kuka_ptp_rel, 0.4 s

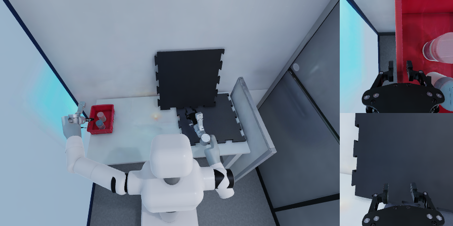R joints 1 19 -12 -102 16 2 4, 555 -161 182, 94 32 7, 32 -95 5, 40. L joints -64 61 65 -44 -58 43 -25, 560 607 77, 57 4 -82, 5 -100 -2, 23. Camera -196 26 1246, 56 -3 -83, -4 -100 1

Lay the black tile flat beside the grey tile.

R: PTP_REL {A1 4.87, A2 7.60, A3 0.75, A4 1.30, A5 -4.75, A6 5.48, A7 2.83}
R: GRIP(20.9)
L: PTP_REL {A1 -0.32, A2 9.33, A3 -3.33, A4 -26.14, A5 -2.79, A6 8.17, A7 13.59}
L: GRIP(20.9)
